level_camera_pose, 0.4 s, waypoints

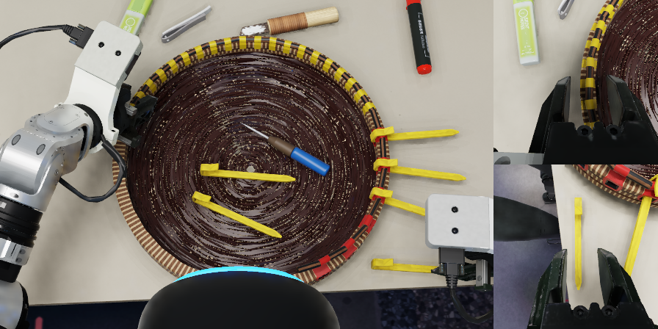R 202 806 205, -56 83 4, 7 0 100, 27. L -135 812 401, 35 68 65, 88 -1 -47, 33. Camera 864, -1 93 36, 100 1 0
R551701301444583504507500600027 L466703350535568565588499453033

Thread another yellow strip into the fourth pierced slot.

R543714301444583504507500600029 L466705351535568565588499453034
